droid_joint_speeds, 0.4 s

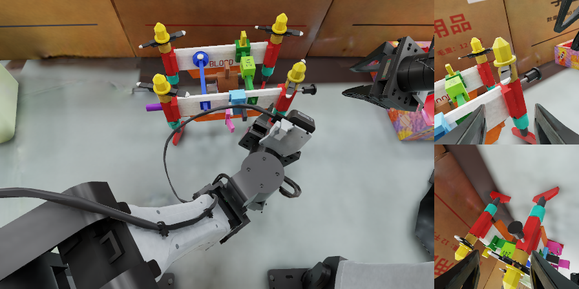R joints -27 94 87 -61 -36 84, 372 -276 221, 53 39 -75, -84 33 -43, 49. L joints -56 101 37 64 -30 12, 318 -128 188, 90 -44 -1, -43 -88 -22, 47. Camera 80 6 553, 43 -1 -90, -3 -100 0

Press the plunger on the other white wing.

[-0.39, -0.07, -0.14, -0.02, -0.40, 0.20, 0.49, 0.06, -0.45, 0.08, -0.91, 0.10, 0.17, 0.52]
